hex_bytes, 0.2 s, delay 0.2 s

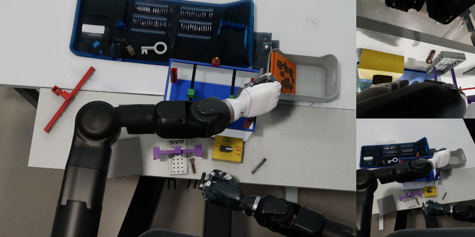R 87 1210 162, -23 70 68, -96 -2 -29, 22, tips -33 89 167, -36 135 178, -33 94 115, -52 95 112, -70 99 108. L 203 1040 362, 17 65 75, 98 -7 -16, 4, tips 4 97 162, 5 129 172, 14 99 111, 32 102 111, 50 107 111. Camera 1279, 0 97 25, 100 0 0

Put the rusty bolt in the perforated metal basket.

7E484D87C76181878EC0480080080080080080080080080080080080080080080082F8197C580181B7FCFFF800800800800800800800800800800800800800800800
